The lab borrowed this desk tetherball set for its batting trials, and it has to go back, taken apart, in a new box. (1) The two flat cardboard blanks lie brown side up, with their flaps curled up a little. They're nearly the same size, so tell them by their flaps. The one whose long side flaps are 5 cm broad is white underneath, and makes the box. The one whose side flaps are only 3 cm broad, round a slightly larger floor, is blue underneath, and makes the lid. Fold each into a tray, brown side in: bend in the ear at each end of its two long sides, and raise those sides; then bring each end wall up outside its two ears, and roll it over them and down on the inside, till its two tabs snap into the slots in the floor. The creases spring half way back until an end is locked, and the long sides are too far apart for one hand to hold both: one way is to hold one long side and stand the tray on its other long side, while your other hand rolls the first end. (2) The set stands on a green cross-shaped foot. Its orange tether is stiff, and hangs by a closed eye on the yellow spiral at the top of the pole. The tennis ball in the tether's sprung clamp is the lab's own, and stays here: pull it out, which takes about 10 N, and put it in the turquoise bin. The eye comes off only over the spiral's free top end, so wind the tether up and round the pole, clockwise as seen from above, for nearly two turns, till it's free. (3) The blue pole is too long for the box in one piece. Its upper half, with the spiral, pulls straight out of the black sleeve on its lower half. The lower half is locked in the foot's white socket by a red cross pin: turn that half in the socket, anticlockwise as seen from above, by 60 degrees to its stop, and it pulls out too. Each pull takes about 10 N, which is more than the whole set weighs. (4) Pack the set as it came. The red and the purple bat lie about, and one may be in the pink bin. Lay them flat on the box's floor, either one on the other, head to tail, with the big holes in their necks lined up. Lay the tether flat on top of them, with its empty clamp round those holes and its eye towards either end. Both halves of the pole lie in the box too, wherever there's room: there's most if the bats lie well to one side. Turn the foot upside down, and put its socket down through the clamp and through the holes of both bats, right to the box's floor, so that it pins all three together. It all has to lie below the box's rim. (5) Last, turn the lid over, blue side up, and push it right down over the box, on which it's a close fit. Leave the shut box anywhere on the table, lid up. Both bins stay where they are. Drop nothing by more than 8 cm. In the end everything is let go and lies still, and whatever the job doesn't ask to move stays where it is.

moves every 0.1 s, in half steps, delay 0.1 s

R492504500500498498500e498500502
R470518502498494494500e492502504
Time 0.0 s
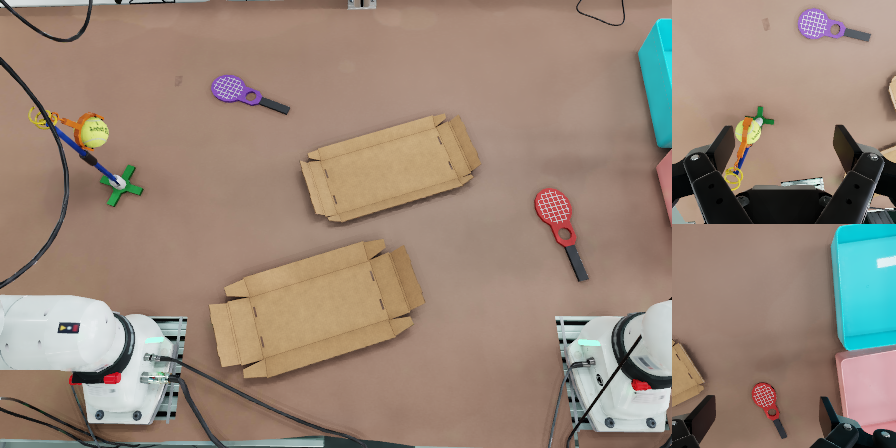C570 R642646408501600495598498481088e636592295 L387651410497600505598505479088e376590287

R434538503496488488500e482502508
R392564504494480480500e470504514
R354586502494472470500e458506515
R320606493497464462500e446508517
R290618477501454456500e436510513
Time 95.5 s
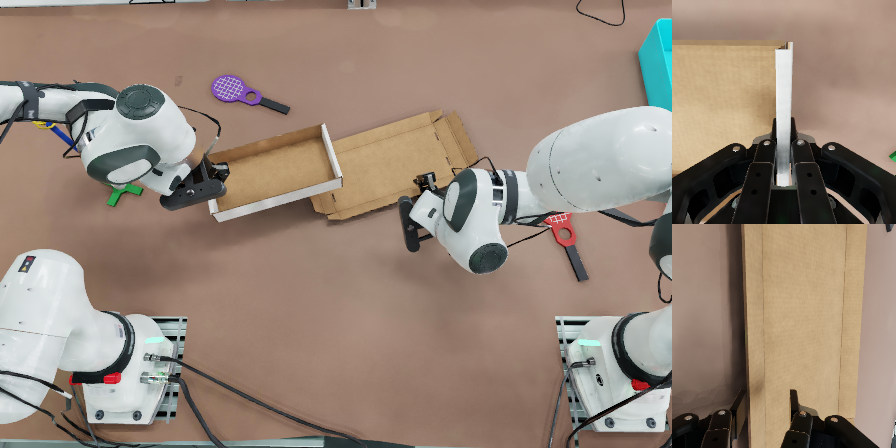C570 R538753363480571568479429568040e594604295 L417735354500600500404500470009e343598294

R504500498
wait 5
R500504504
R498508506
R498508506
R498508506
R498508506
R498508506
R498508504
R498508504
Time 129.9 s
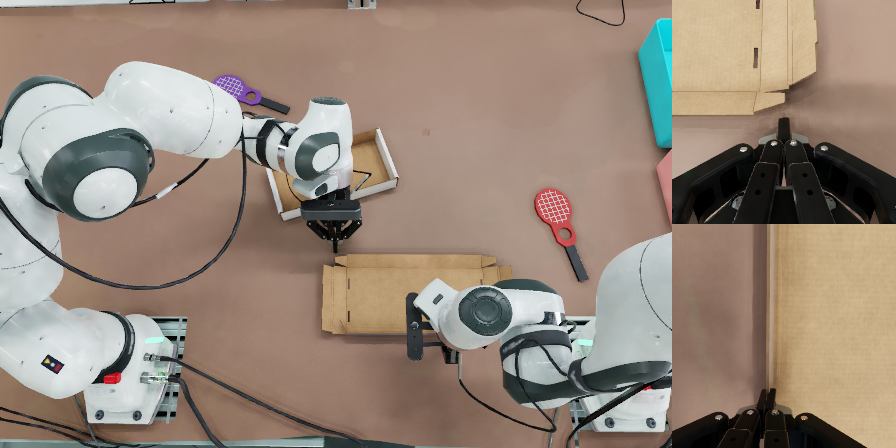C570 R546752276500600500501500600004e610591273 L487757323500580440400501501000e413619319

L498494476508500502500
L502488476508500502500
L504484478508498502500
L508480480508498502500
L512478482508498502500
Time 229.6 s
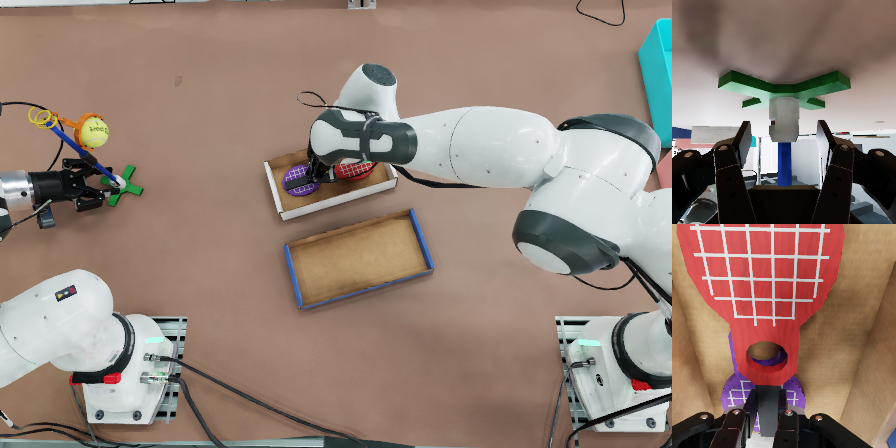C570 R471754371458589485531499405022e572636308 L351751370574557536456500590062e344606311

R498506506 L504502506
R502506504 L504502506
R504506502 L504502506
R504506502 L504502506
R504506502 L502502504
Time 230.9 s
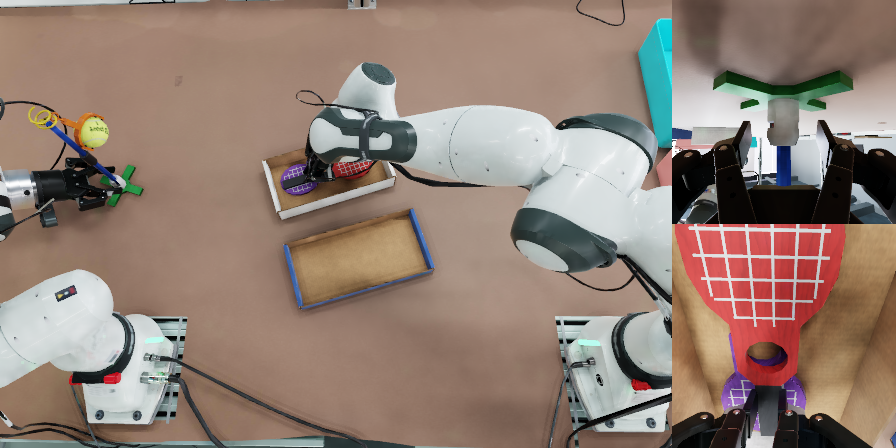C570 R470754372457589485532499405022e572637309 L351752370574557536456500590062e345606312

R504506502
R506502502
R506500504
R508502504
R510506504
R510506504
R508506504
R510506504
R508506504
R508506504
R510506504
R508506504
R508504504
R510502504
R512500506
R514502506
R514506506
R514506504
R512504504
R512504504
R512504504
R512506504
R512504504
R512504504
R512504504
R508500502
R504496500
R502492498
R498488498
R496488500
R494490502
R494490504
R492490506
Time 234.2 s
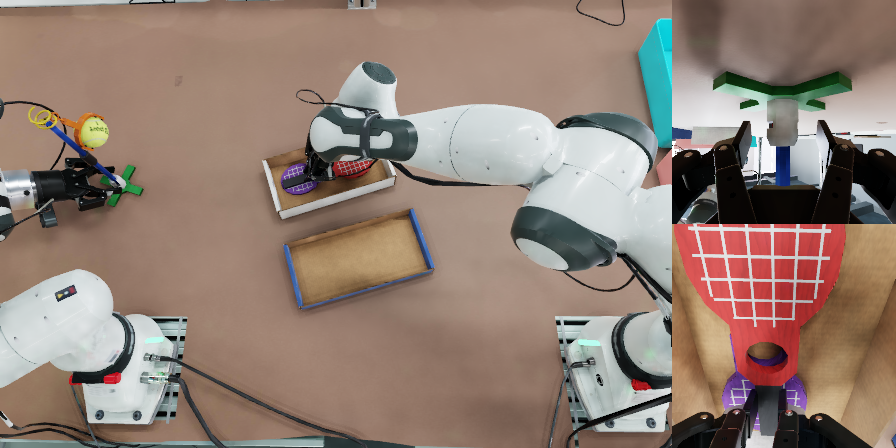C570 R470754372456589485532500405022e573637310 L351752370574557536456500590062e344607312

R494490504
R498490502
R500490502
R500490500
R500492500
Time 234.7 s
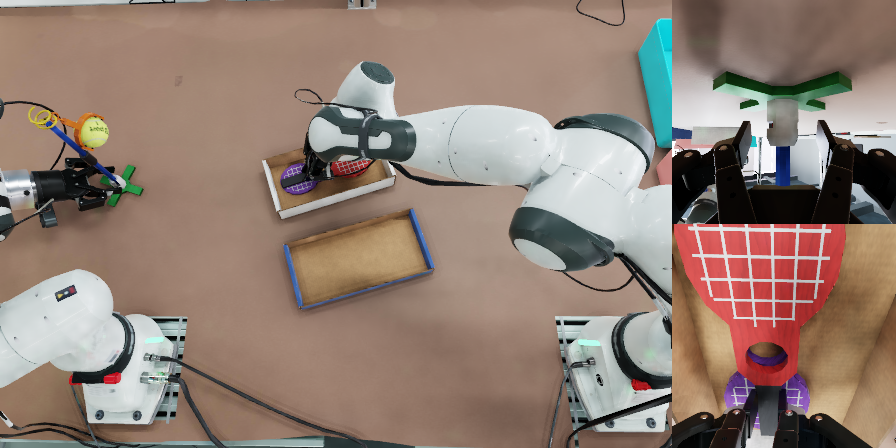C570 R469754373456589485532501405022e572638310 L351752370574557536456500590062e344607312

R502496500
hold
hold
hold
hold
R502496498
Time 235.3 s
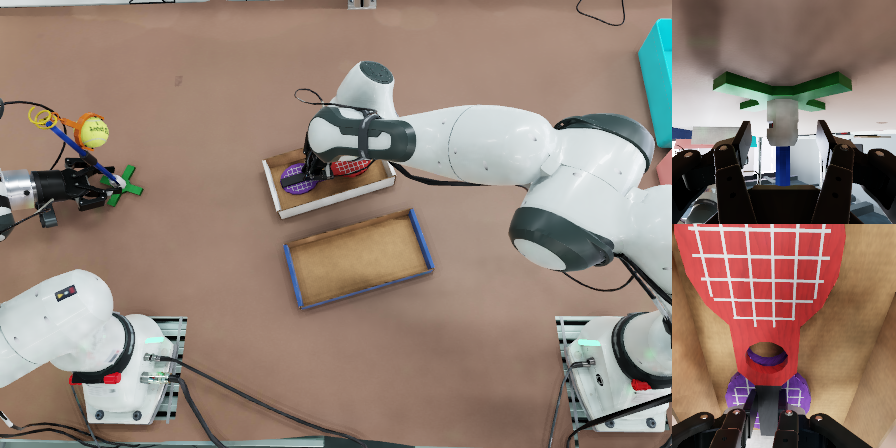C570 R469754373456589486531500405022e572638310 L351752370574557536456500590062e344607312

R502496498
R500496498
hold
hold
hold
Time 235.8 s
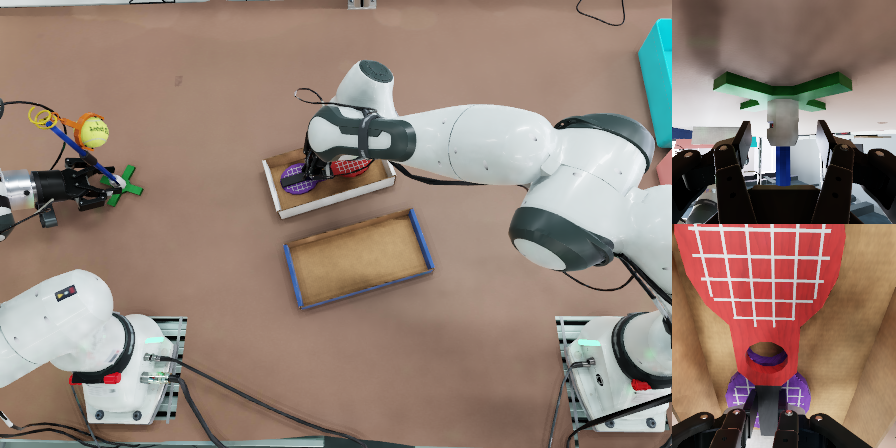C570 R469754373457589485531500405022e572638310 L351752370574557536456500590062e344607312

hold
hold
R502500498500500500514 L500500500498500500460
R502500498500500500511 L500500500498500500460
R502500498500500500511 L500500502500500500460
R502500498500500500505 L500498502500500500460
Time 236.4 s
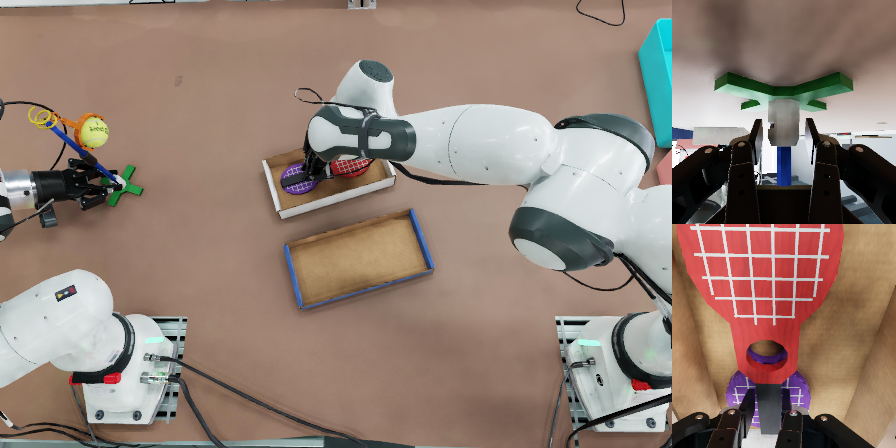C570 R469754373457589485531500405030e572638310 L351752370574557536456500590035e344607312

L500500502500500502472
L500500502500500502472
L500500502500500502472
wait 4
R502470498
R502440498
R502412498
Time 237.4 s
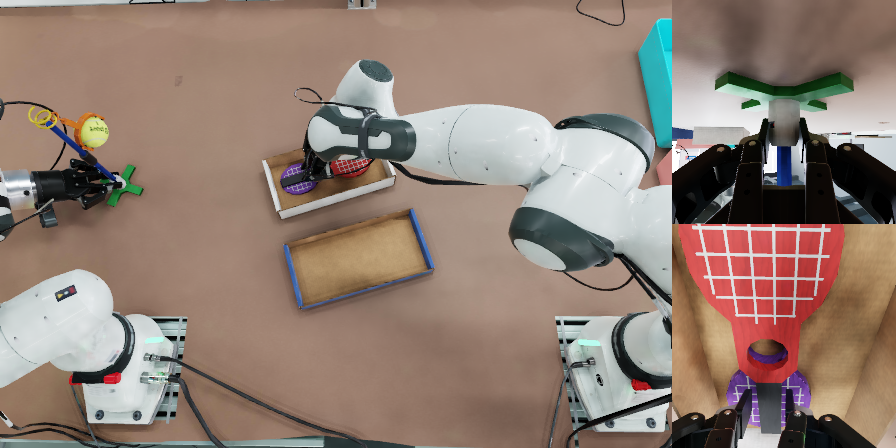C570 R469753373457589485531500405033e573637310 L351752370574557536457500590028e344607312

R504418496
R524418500
R540424507498500502500
R554424513498500504500
R546444509
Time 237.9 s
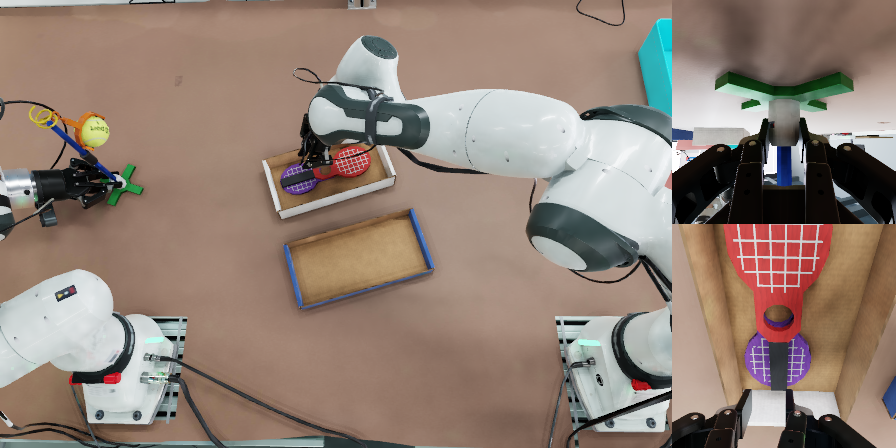C570 R470738375455588486531500405033e576629308 L352752371574557536457500590028e345606312

R558456513498498506500 L500488498
R570466521498498510500 L500476498
R584472529496498514500 L500464498
R568474521496498514500 L502462496
R564468519494498518500 L520452500
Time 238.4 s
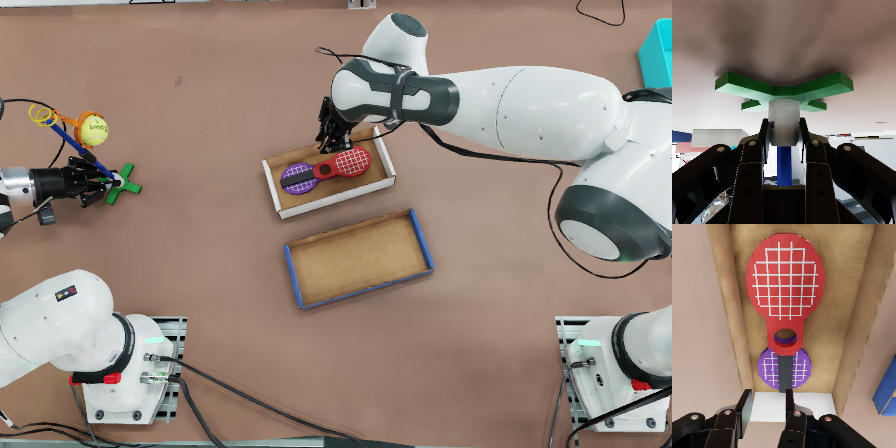C570 R482731381454588486529501404033e583621309 L351751371573559536457499590028e345606311

R560464517494500520500 L536448503498502496490
R564460521494500522500 L548444505498504494490
R552464515496500520500 L544452503498504494490
R556462517496500520500 L556458509498504496490
R558462519496500520500 L566466515498504496490
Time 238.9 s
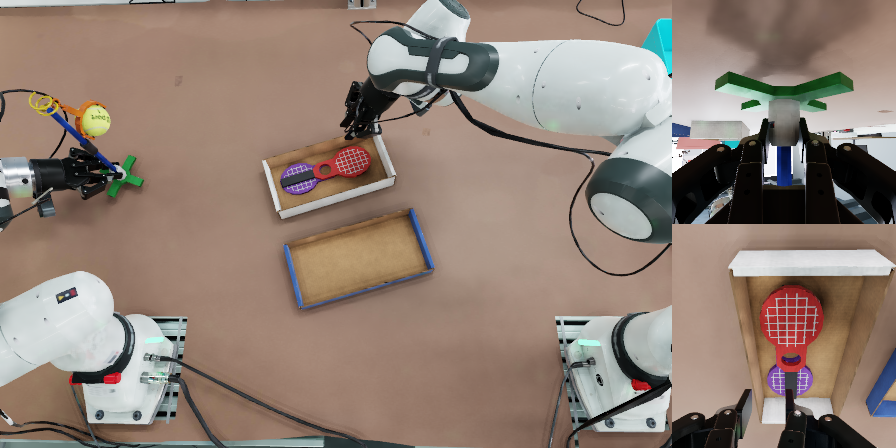C570 R495727387448584485528500404033e591616311 L355745374573559534458499591028e349602308

R564460525496500522500 L578470521498506496490
R550464519496500520500 L568472519500504496490
R552462523498500520500 L568472525500502494490
R554460525498500522500 L570470529502500494490
R560458529498500522500 L576470535502500494490
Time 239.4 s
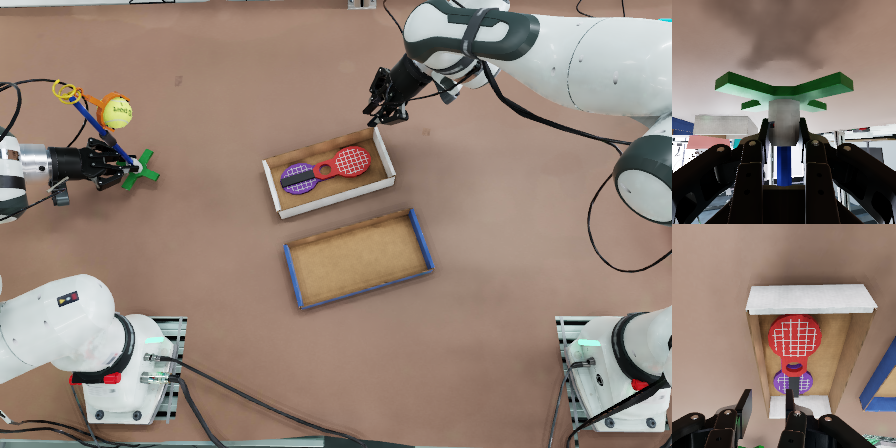C570 R508723393443580483527499404033e598612313 L367742377575559529464500593028e354600308

R548464523498500520500 L564472529
R552462527498500522500 L566472529500500494490
R554460529500502522500 L570470531500500494490
R562458533500502522500 L576468535502500494490
R548464527500502520500 L562470533502500494490
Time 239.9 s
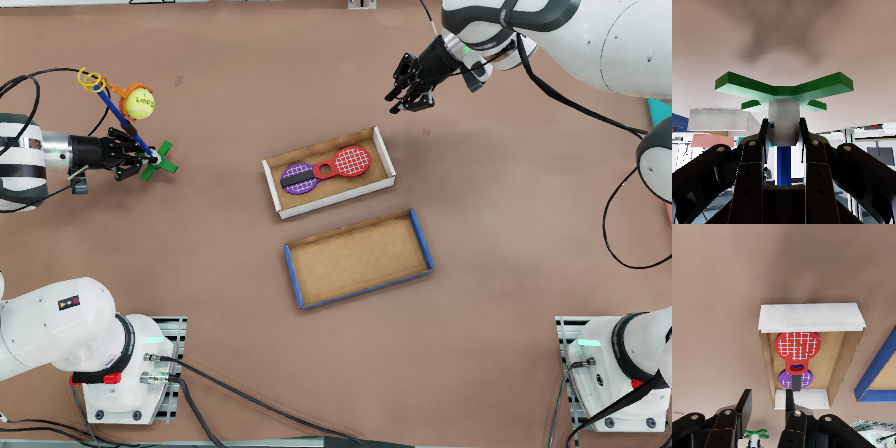C570 R521719399437576481527498404033e604610316 L379741382576560526468500595028e358600308

R552462531500502520500 L566470535502500494490
R554460533500502522500 L567470537502500494490
R561458539500502522500 L573470543502500494490
R548462535502502520500 L561472541500500494490
R551460539502502522500 L565474541500500494490
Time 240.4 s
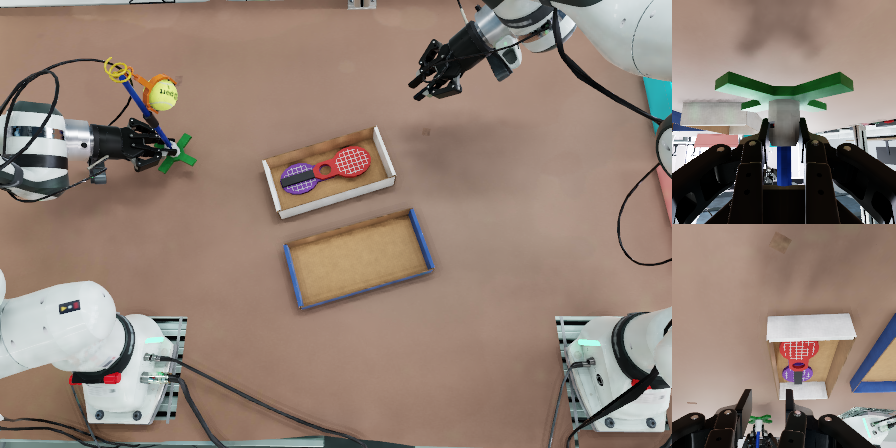C570 R534714404432571480525497403033e610609318 L391738386577560523472500596028e363599309

R551458543502502522500 L569474543500500492490
R557456549502502524500 L577476547502500492490
R543462547504502520500 L563478541502500492490
R547462551504504520500 L567482541500500492490
R549462553504504522500 L571486543500500492490
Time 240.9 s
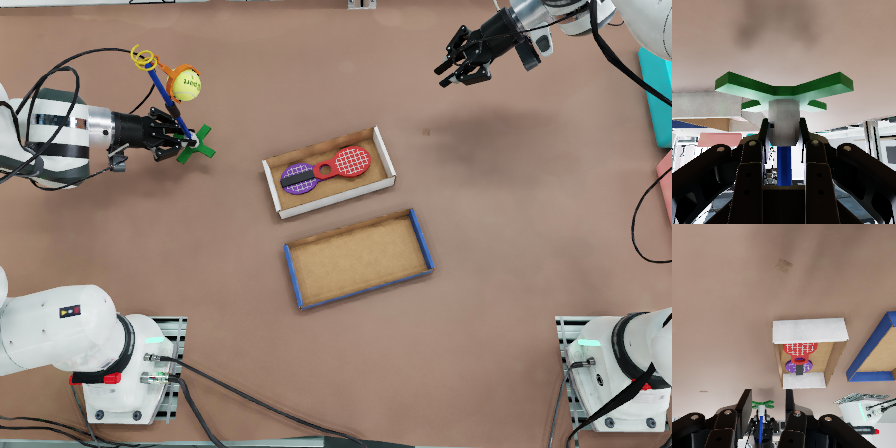C570 R547710410427565480524497403033e616609320 L403736390577560520476499597028e367599310

R555460557504502524500 L579488547500502492490
R543468553504502520500 L567490543500500492490
R547470559504502520500 L571494543498500492490
R549474563504502520500 L573496545498500492490
R555472569504502522500 L581498547498502490490
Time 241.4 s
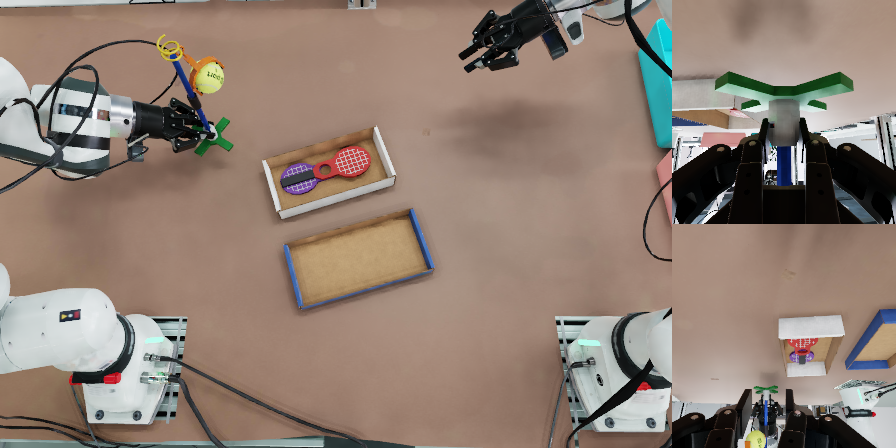C570 R560704415422560480523497403033e622609323 L415734394578561517479499598028e370600311

R543480563504502520500 L569498543498500490490
R549480565504502522500 L573498545498500490490
R551478567504502522500 L577500545498500492490
R559474571504502524500 L587498547498500492490
R545478565506502520500 L571498543498500490490
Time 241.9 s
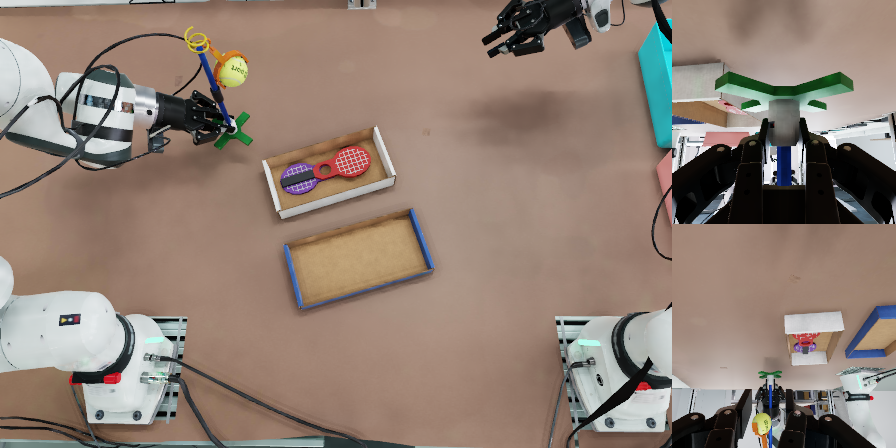C570 R572700421418553480521496402033e627613327 L428734398578561514483499599028e373602315

R509496552506502518500 L577498543498500490490
R473512542508502516500 L581498545498500490490
R450522531506500516500 L587498549498500490490
R436526525508500514500 L599498551498502490490
R430528523508502510500 L603500551498502490490
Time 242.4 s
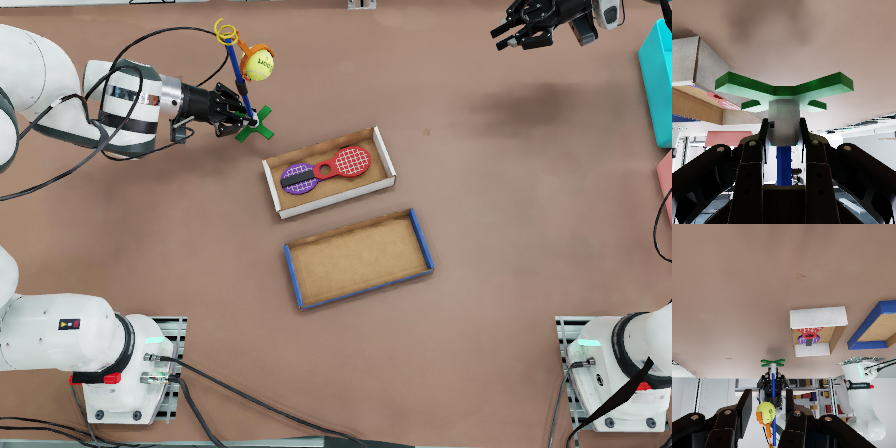C570 R574700424415548479521495402033e629617331 L441734402579560511487499599028e377605318

R432528523510502508500 L601502551498502492490
R448518525510504508500 L601504549496502492490
R466508528510504508500 L601504549496502492490
R484502528510506508500 L595504545496504492490
R490500530508506510500 L595506543496506492490
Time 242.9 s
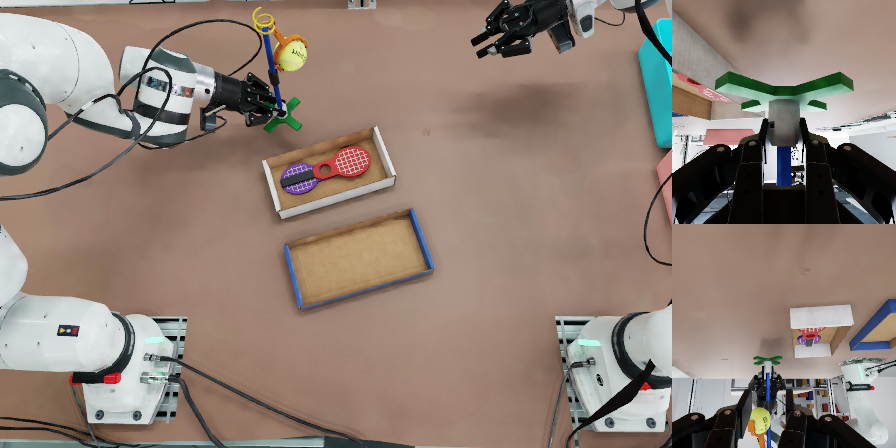C570 R566704424415548478523495403033e626619332 L459734408580560508491499600028e383609323

R492498528508506510500 L597510541496506494490
R492498528508506510500 L591510541496506494490
R494502524508504506500 L595514539496506494490
R496502516506502504500 L597514537496508494490
R498500510 L592516535496508494490
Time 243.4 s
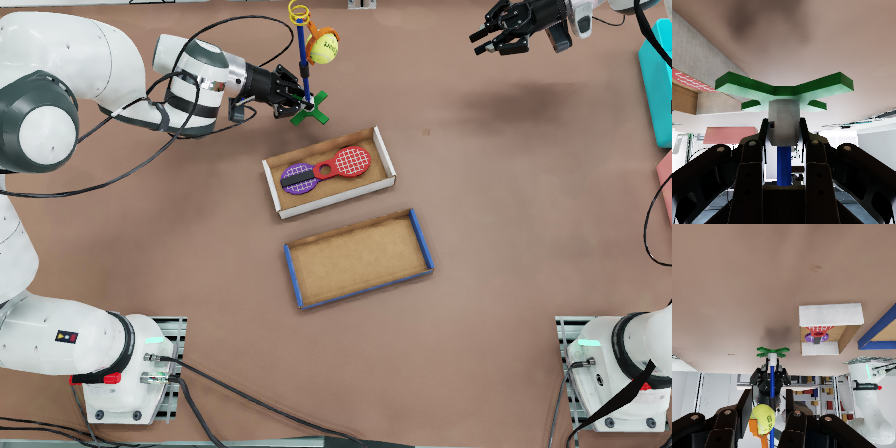C570 R565704426413546481520499402033e626619333 L475734412580559505495499600028e389616328

R498496506 L596516533496508496490
R498496504 L598518533496508496490
R498498504 L592518531496506496490
L594520527496506494490
L596524525496506494490
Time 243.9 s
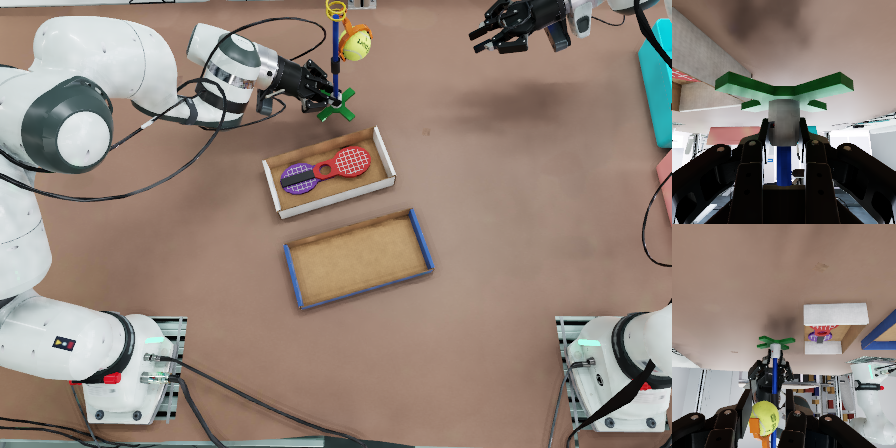C570 R565704427413545482520501402033e627620333 L492735414580559500501499600028e396623332

L586524523496506494490
L590528523496508496490
L594528523496508496490
L586528521496508496490
L590530521496508496490
